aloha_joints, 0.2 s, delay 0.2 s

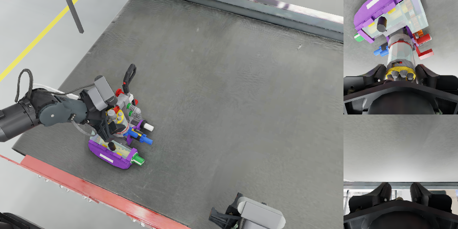R joints -20 53 -36 34 29 -42, 282 -329 179, 82 -3 -57, 3 100 0, 32. L joints -21 96 -78 -6 42 17, 392 78 144, 47 -31 -83, 62 78 6, 52. Camera 131 -195 760, 46 17 -87, 35 -94 0
[-0.364, 1.674, -1.354, -0.110, 0.738, 0.301, 0.60, -0.348, 0.919, -0.626, 0.595, 0.508, -0.740, 0.37]

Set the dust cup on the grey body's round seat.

[-0.332, 1.769, -1.509, -0.164, 0.936, 0.326, 0.13, -0.348, 0.919, -0.626, 0.595, 0.508, -0.740, 0.39]
